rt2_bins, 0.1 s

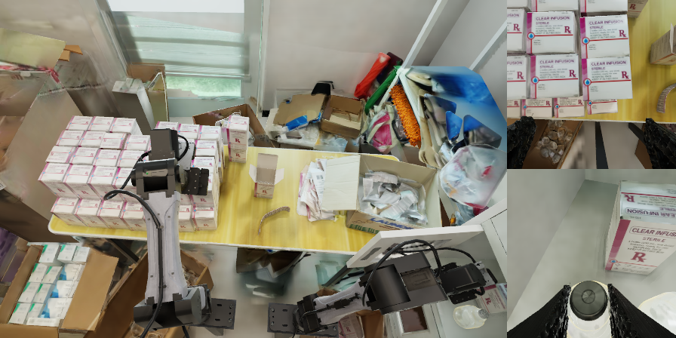R 134 -648 62, 23 -82 -53, -96 -29 2, 32. L 277 203 301, 47 2 -88, 1 -100 -2, 92. Camera -107 10 970, 55 2 -84, 7 -100 2

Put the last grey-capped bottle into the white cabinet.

0 128 128 126 128 128 128 255 128 128 128 128 128 128 6
